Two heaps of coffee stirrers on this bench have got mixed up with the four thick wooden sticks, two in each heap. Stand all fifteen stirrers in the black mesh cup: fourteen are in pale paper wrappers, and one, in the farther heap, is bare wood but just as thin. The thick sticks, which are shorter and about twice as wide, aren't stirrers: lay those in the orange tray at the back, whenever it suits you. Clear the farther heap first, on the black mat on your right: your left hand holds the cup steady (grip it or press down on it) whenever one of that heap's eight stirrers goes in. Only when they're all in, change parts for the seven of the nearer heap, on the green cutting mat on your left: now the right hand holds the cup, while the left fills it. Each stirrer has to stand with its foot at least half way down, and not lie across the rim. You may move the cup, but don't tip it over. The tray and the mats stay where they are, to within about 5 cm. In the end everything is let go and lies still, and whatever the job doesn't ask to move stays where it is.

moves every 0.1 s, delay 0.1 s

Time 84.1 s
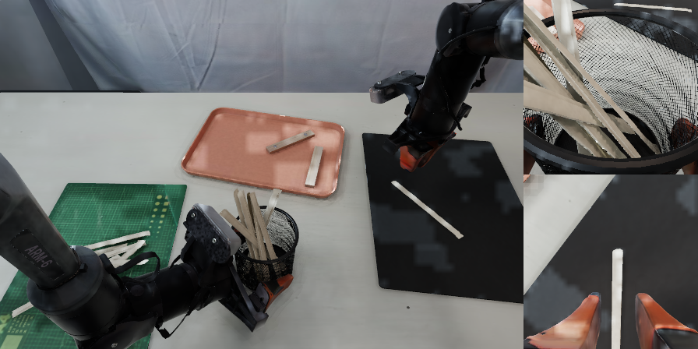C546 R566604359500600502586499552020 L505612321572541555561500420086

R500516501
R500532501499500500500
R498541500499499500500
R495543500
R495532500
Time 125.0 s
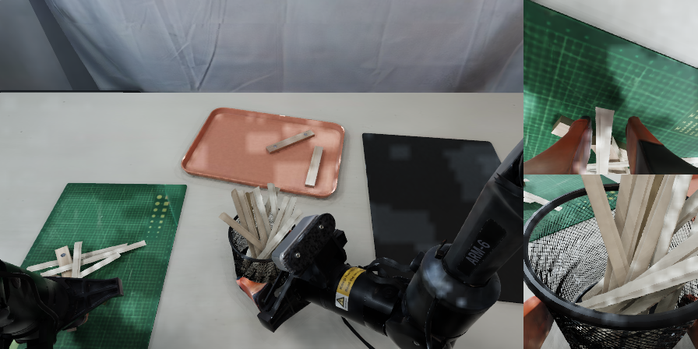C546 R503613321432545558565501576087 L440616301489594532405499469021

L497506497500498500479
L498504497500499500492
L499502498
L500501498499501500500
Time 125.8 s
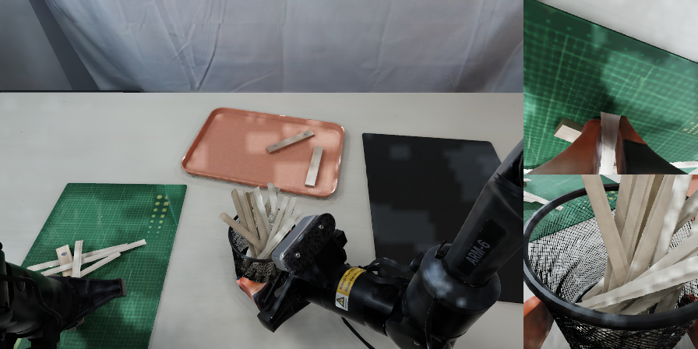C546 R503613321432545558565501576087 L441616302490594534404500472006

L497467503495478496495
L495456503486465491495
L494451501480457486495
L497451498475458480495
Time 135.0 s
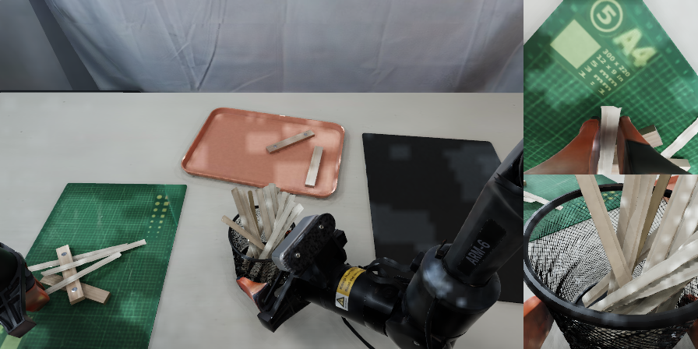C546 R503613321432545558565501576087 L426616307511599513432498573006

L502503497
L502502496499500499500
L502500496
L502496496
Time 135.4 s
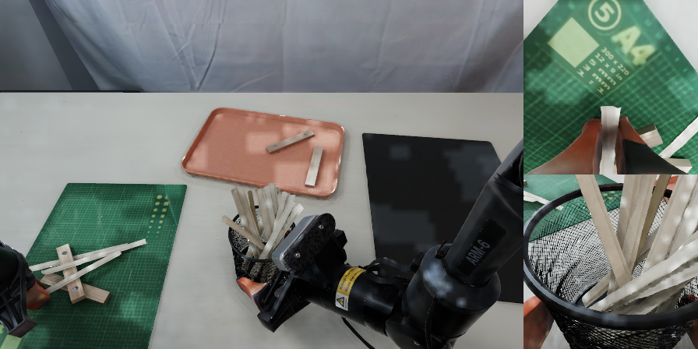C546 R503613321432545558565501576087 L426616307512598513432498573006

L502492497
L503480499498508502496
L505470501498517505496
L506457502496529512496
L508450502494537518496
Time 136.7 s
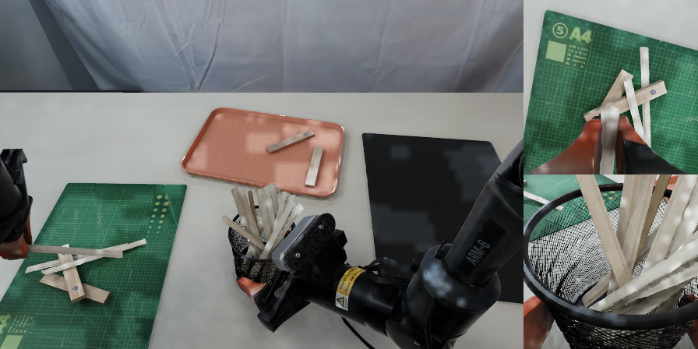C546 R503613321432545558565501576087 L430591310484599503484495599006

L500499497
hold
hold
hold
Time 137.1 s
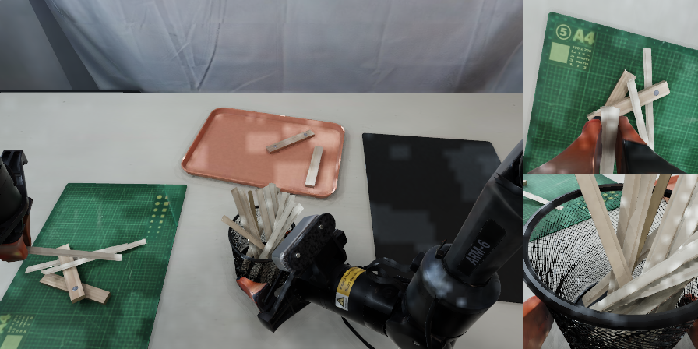C546 R503613321432545558565501576087 L430591310483599502484496599006

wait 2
L508496503508512502496
L517492506516523504496
L528487509525535505496
L535485514530542504496
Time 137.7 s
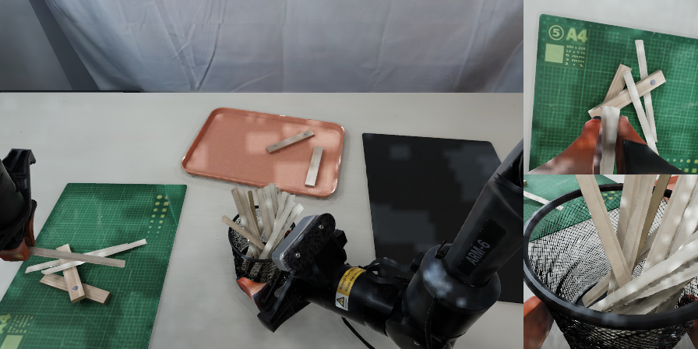C546 R503613321432545558565501576087 L434588309481597517505483598006

L542481516533546503496
L546479517534548502496
L552476517535548501496
L557474516534548500496
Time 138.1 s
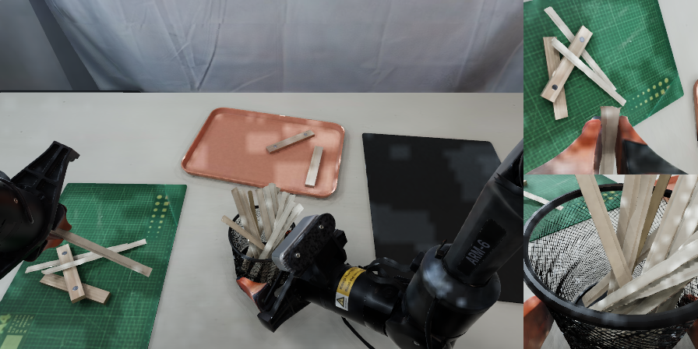C546 R503613321432545558565501576087 L448582314498582557552452571006

L564471516533548500496
L569469515531547501496
L574466514529547502496
L576466512527547503496
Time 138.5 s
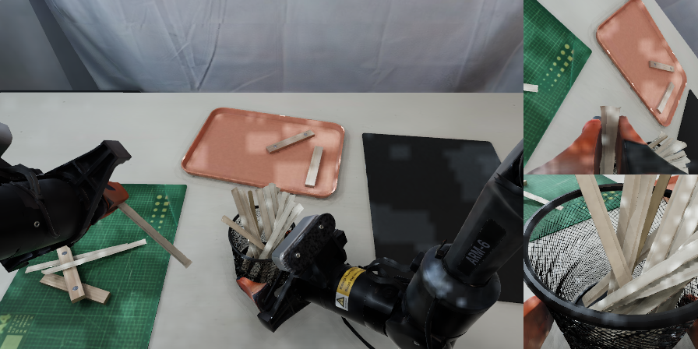C546 R503613321432545558565501576087 L467572320532557575576437516006

L578468511524547505496
L579467511523547506496
L578472511521548510496
L576476510521548512496
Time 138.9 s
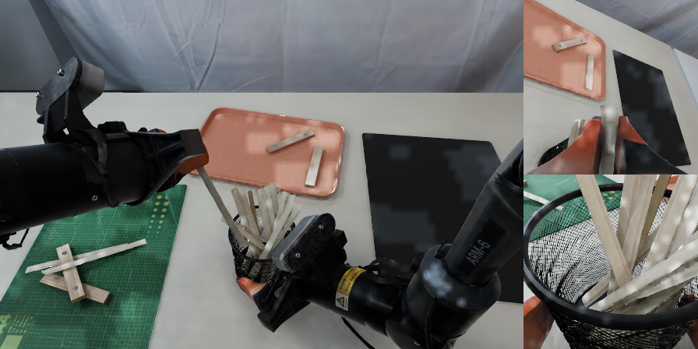C546 R503613321432545558565501576087 L493562325565543563574445462006

L556509506519541519496
L536540502519532524496
L517558499515521522496
L507561500511514517496
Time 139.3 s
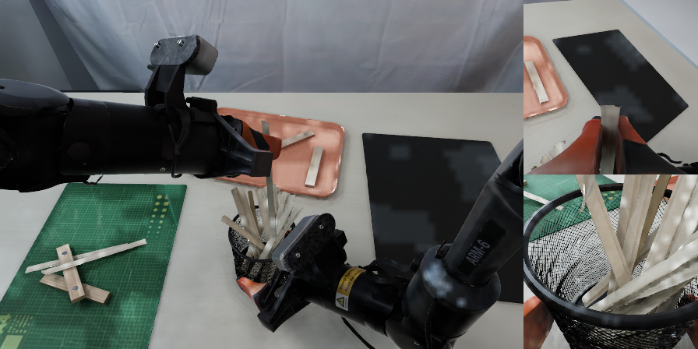C546 R503613321432545558565501576087 L507569326575549544561474425006

L502555497505508510496
L500550497503504505496
L501539496
L502530496502500499496
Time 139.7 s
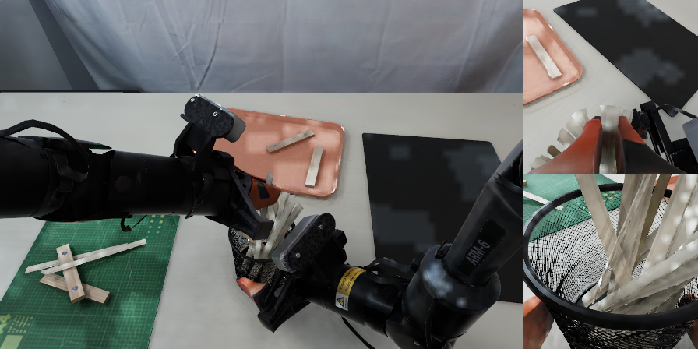C546 R503613321432545558565501576087 L506587326572556542559485420006

L503516497502500498517
L502509498501500499517
L502502499500500498512
L503500499
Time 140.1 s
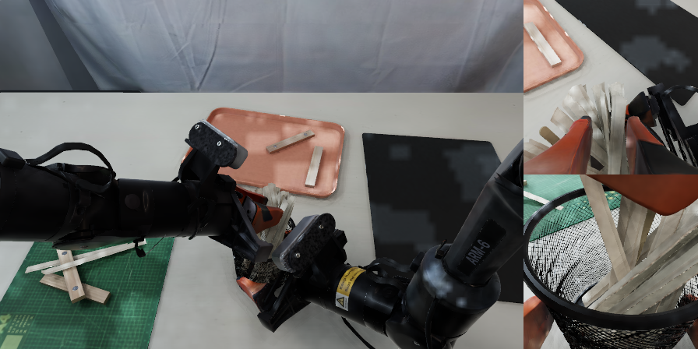C546 R503613321432545558565501576087 L506591325571556543559487420021

L503500499
L503500499
L498490496499501497500
L493480493498501498500
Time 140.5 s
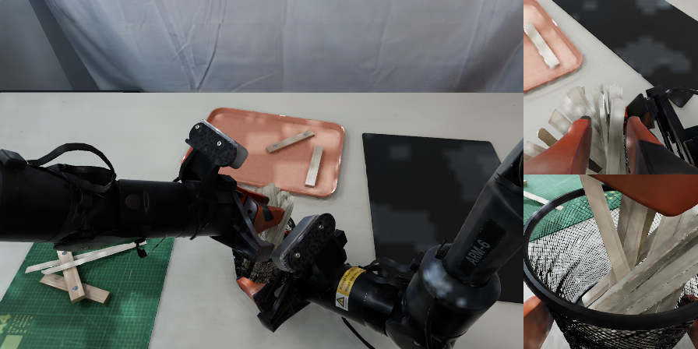C546 R503613321432545558565501576087 L507591325572555543559485420021

L475471490496491497500
L458467489495482498500
L439485493488468498500
L430503496481459498500
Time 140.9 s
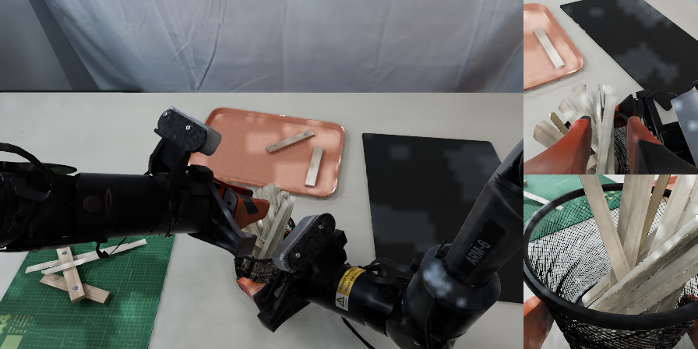C546 R503613321432545558565501576087 L497581321568554550568478430021

L425517498476453496500
L424521498474450494500
L427520497474449492500
L429519496473448491500
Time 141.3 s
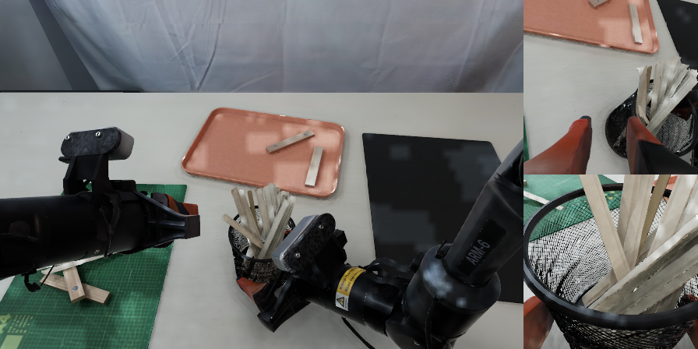C546 R503613321432545558565501576087 L474587320541567562591462480021

L433518495471448489500
L437518493469449487500
L443516493470450485500
L448513493471451484500
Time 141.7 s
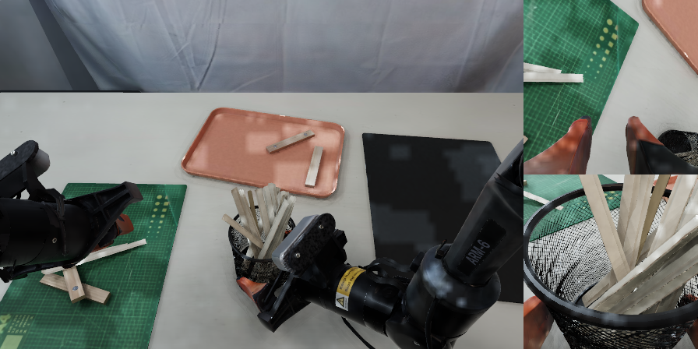C546 R503613321432545558565501576087 L453593318516583554576455547021

L452512493472451483500
L455514492472451482500
L458514492472451479500
L461513492474451476500
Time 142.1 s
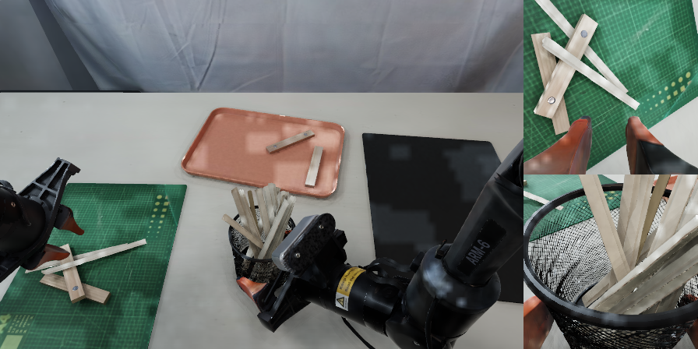C546 R503613321432545558565501576087 L437598317508594533529466589021

L465511493477453474500
L469509493479456474500
L475507495483463476500
L479505495485468478500
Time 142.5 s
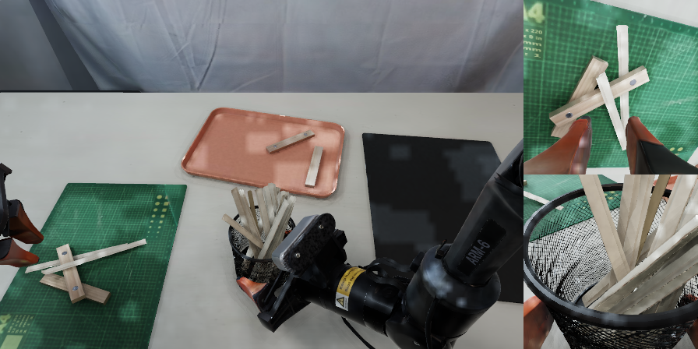C546 R503613321432545558565501576087 L425601316521596520472487595021

L489503496490480485500
L496500497495490491500
L501499498497496496500
L502498498498499498500
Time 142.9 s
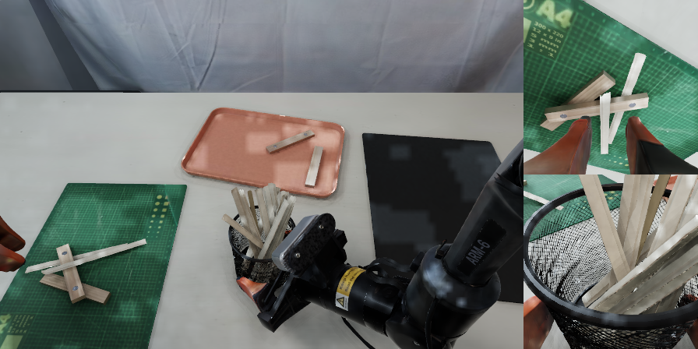C546 R503613321432545558565501576087 L422602315529594517456497590021

L501499497
L501499497
L501499498
hold
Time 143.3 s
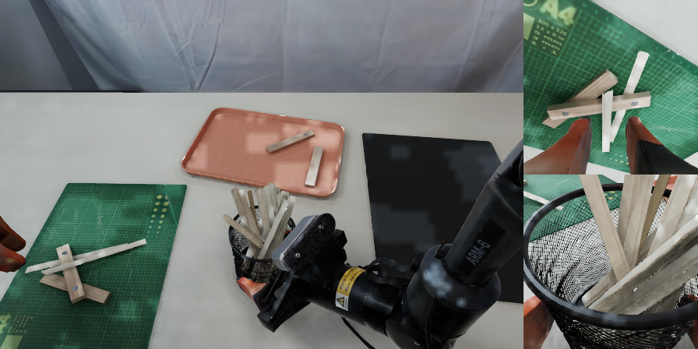C546 R503613321432545558565501576087 L422602315530594516456498590021

hold
hold
hold
L504515502
L509530505501502501500
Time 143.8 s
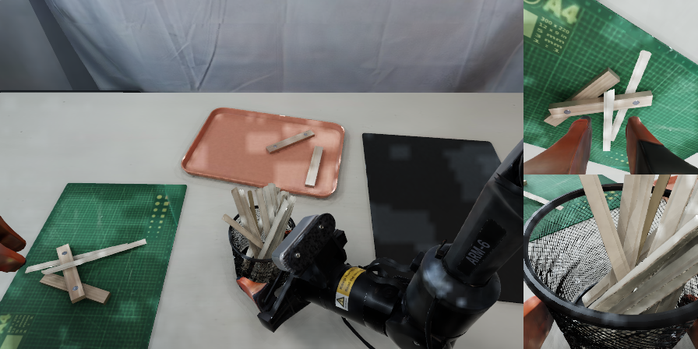C546 R503613321432545558565501576087 L422603315531594515455500589021

L511538506
L511537508502502502500
L508527507502501502500
L506519505
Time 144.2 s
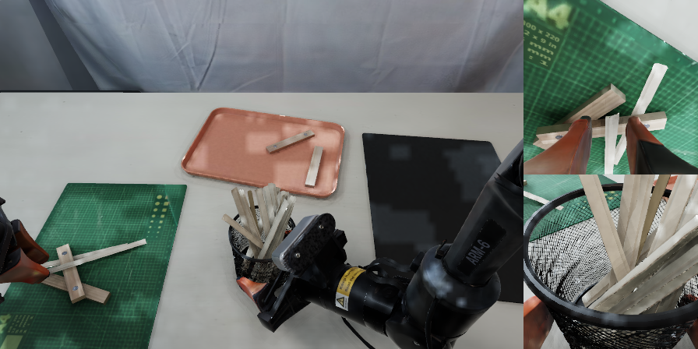C546 R503613321432545558565501576087 L426614317530594515456500590021

L504512503
L502509501
L501506501
L501505500
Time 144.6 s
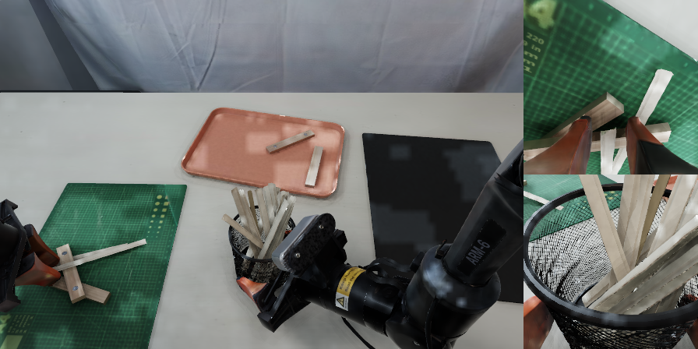C546 R503613321432545558565501576087 L427617317530594515456500590021

L501504499501501501479
L501504499501501501479
L501504499500501501492
L501503499500500500496
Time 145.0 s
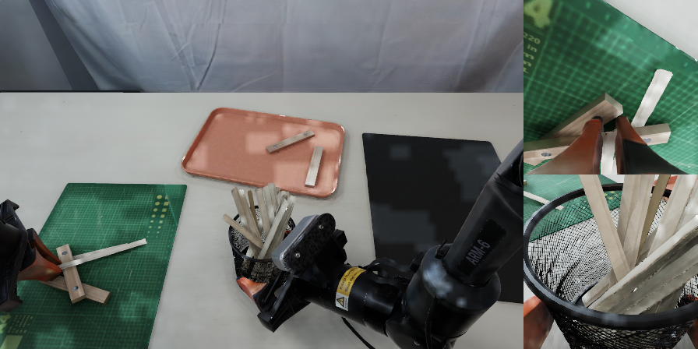C546 R503613321432545558565501576087 L427617318530594516456499590006

L501502499500500500495
L500501500500499500495
L500497499
L500493499
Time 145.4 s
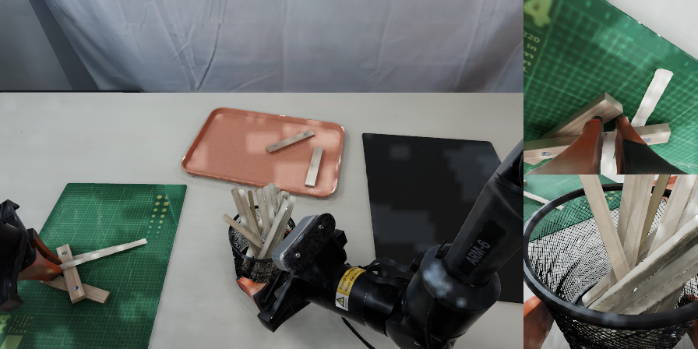C546 R503613321432545558565501576087 L427617318530594516455499589006

L502482500497503503496
L504472501495507506496
L506457503492513515496
L506448502489516524496
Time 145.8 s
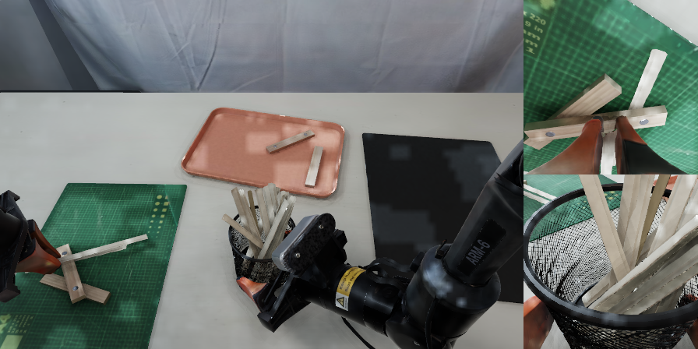C546 R503613321432545558565501576087 L429610319526596510460502592006

L505445501490514533496
L502446500493511538496
L498464499497505527495
L495480499499501515496
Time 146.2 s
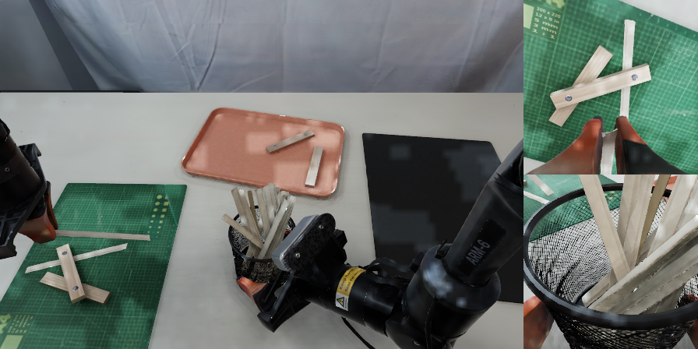C546 R503613321432545558565501576087 L432594320492600499476499597006

L495491498500500506496
L497494499
L498495500
L498495501
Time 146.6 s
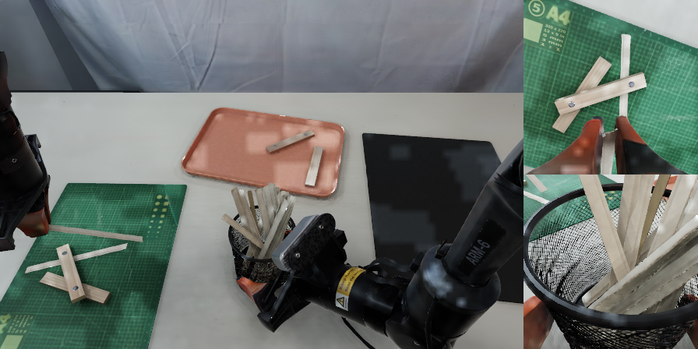C546 R503613321432545558565501576087 L431593320489599497475500597006

L499496500
L499497500
hold
hold
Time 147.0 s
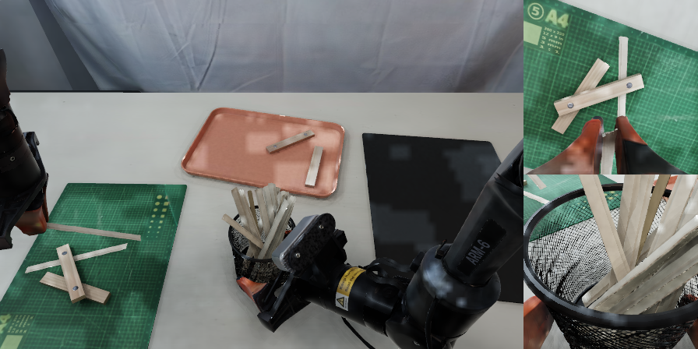C546 R503613321432545558565501576087 L430592320488599498475498597006

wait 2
L511494502503512497496
L522488503506524494495
L536482504510539492496
L546479506512547490496
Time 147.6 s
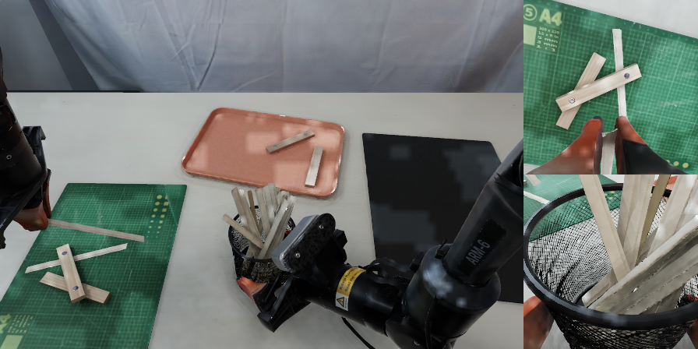C546 R503613321432545558565501576087 L435588320491599505495495600006

L552478507514551490496
L553477507515553491496
L554475508517553493496
L555473509519553493496
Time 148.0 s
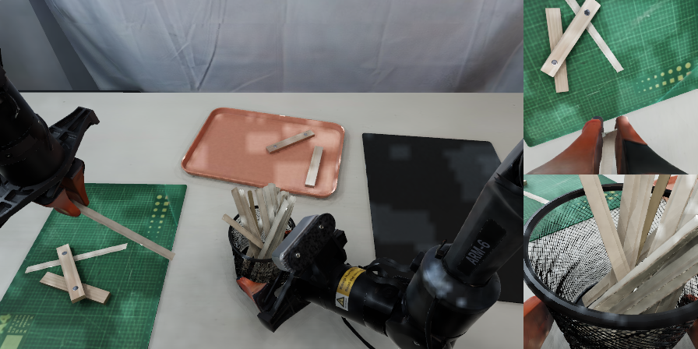C546 R503613321432545558565501576087 L450581321507598519549480585006

L556471510520553494496
L557471509522553495496
L558470509523552496496
L558469509525551497496
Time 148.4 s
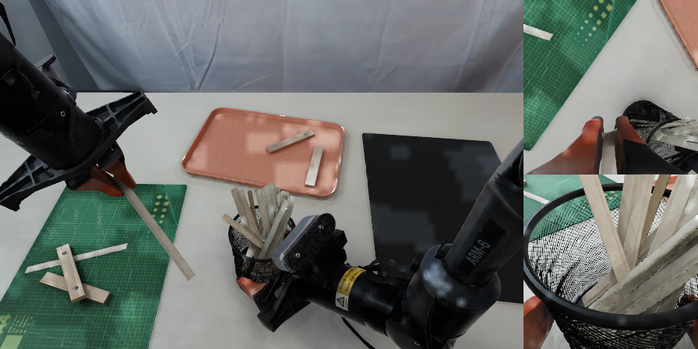C546 R503613321432545558565501576087 L468573322526592528586465537006

L558468510527549498496
L559469510528548498496
L560470510529547499496
L560470510530546499496
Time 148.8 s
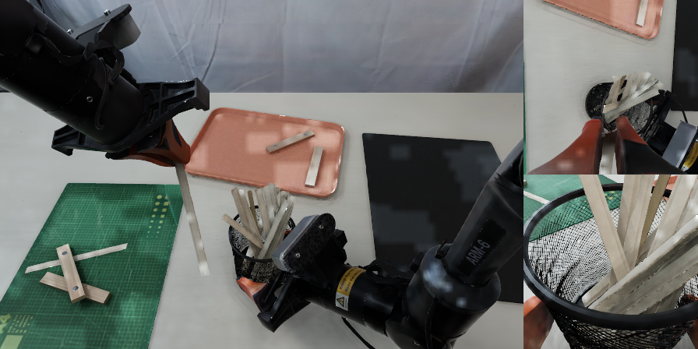C546 R503613321432545558565501576087 L486563324545583533589462476006

L561474510532545499496
L561479510533543499496
L547508510526532498496
L533535509518520497496
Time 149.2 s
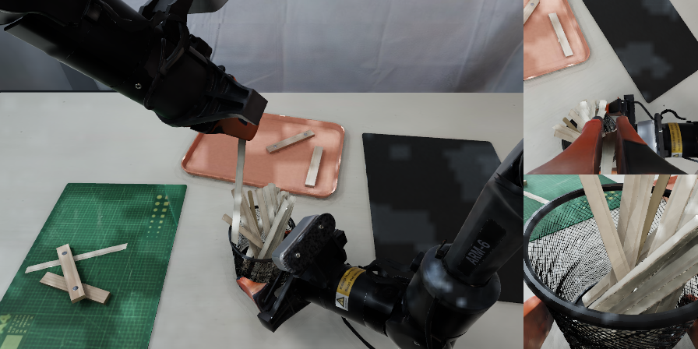C546 R503613321432545558565501576087 L504557325561572531564478426006

L518552507510509497496
L508558506505503498496
L503552505502499498496
L501546505502498498496
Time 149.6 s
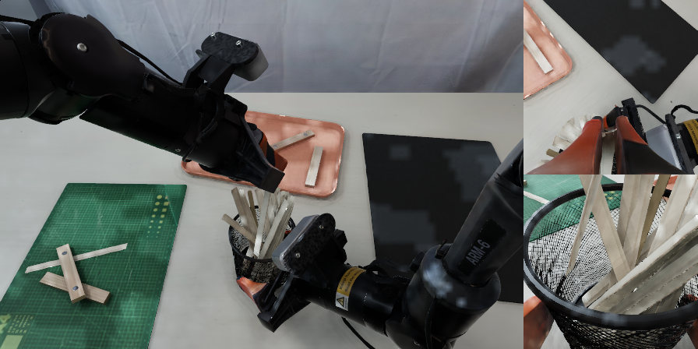C546 R503613321432545558565501576087 L508575325566569530555482419006

L500539504502497500496
L499535504502497501496
L498523505502497501517
L497513505501497501517
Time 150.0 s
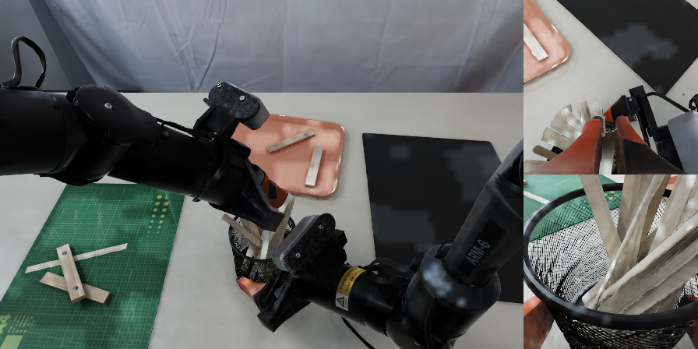C546 R503613321432545558565501576087 L508585324566568531555483419009

L493495501501497500512
L488482497
L470477493494492501507
L454477491489487503507
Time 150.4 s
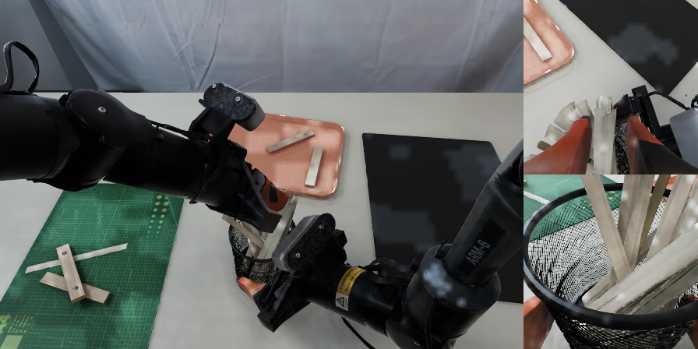C546 R503613321432545558565501576087 L506580323566568533557483420025

L438497492480478505500
L428517493475471507500
L424530494472465508500
L424533496472462508500
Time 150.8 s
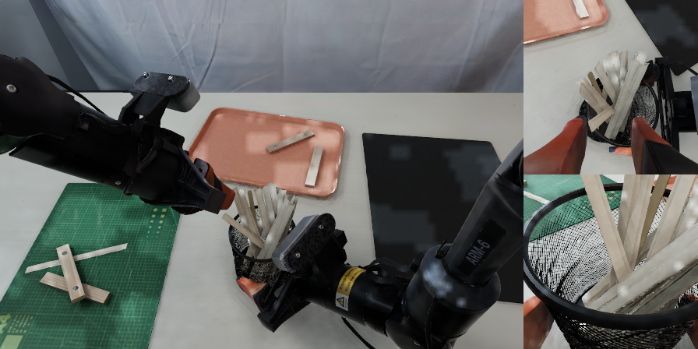C546 R503613321432545558565501576087 L484581321552580531578471444028

L426532496473460509500
L427531496474459509500
L428530495475457511500
L429529494475457512500
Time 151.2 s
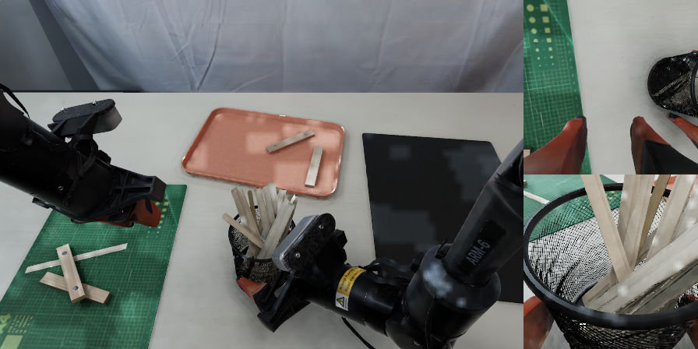C546 R503613321432545558565501576087 L461590320530592524596471493028

L432530494476457513500
L433530494476458514500
L445524497481464513500
L455520497485471511500
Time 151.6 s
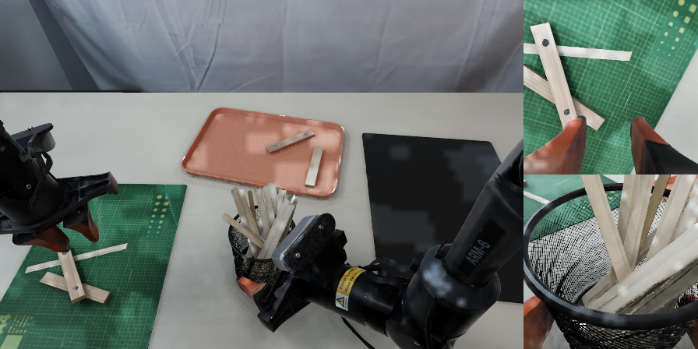C546 R503613321432545558565501576087 L439599318507599508590491542028

L474512499491482507500
L488507499495491503500
L495504500498496501500
L498503501
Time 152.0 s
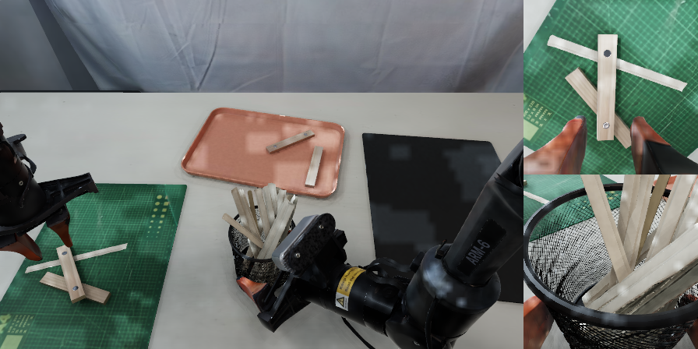C546 R503613321432545558565501576087 L433601318500600501583499555028

L498503501
L499503501
L499503500
L499502500
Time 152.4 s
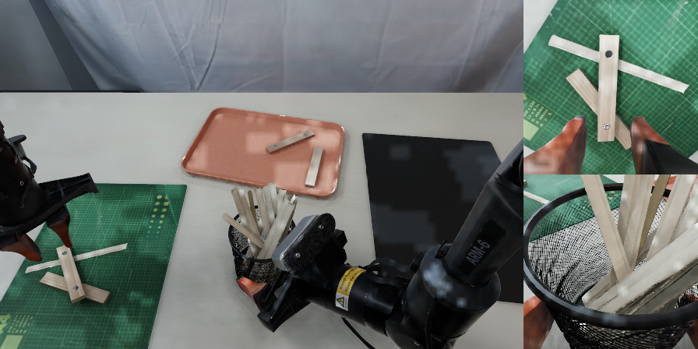C546 R503613321432545558565501576087 L433602318500600501583500556028

hold
hold
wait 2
L501516500501501499500
L502532500
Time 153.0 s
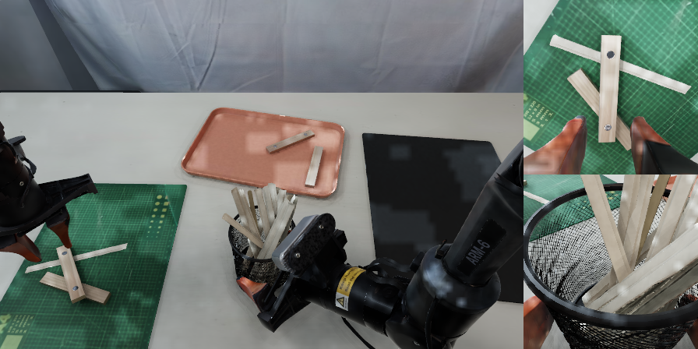C546 R503613321432545558565501576087 L433602317500600500583500556028

L503540500501502499500
L504540501501503499500
L505529501502502499500
L504520501
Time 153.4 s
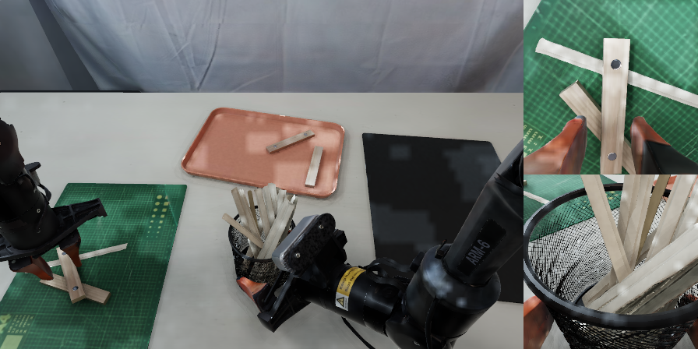C546 R503613321432545558565501576087 L432615317499600499583501555028

L504512501
L504508500
L504505499
L504504499
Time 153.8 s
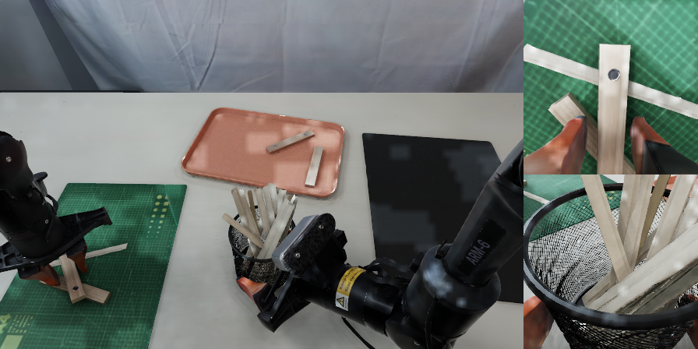C546 R503613321432545558565501576087 L432618317499600501583500555028

L504504499500501499472
L504504499500501499472
L503504500500501499482
L502503500500500499483
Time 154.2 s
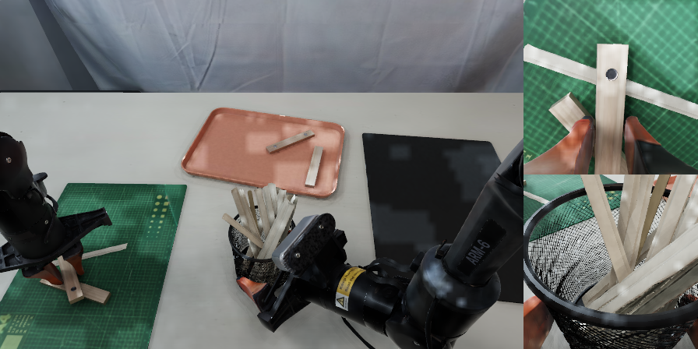C546 R503613321432545558565501576087 L432618317499600500583500555019

L502502500499500499483
L501501500
L501497500
L502494500
L502478500500499499490
L502463500
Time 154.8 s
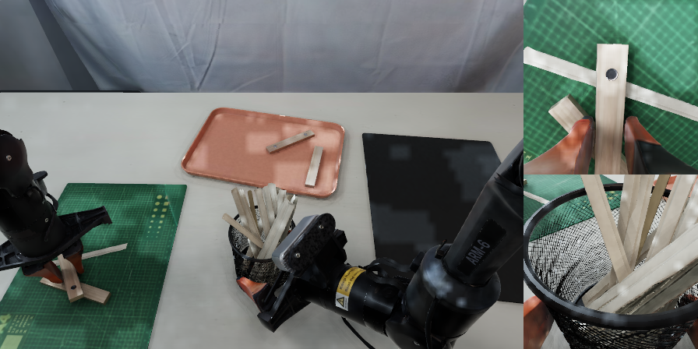C546 R503613321432545558565501576087 L432617318499600500583500555019

L502445499
L501435498
L501453497
L501475496
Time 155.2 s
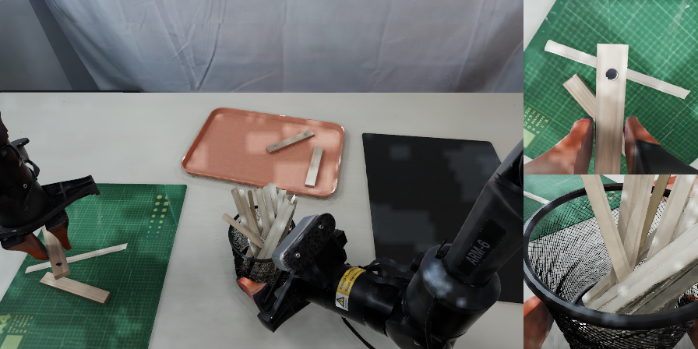C546 R503613321432545558565501576087 L433599319500600501583499556019

L500491496
L500495498
L501496500
L501496500
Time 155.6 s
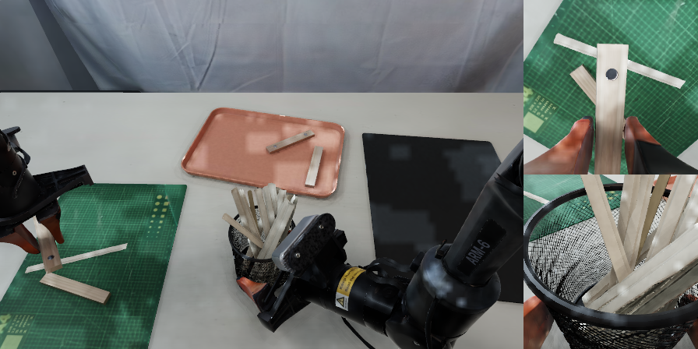C546 R503613321432545558565501576087 L433598318500600500583500556019

L501496500
L501497500
hold
hold
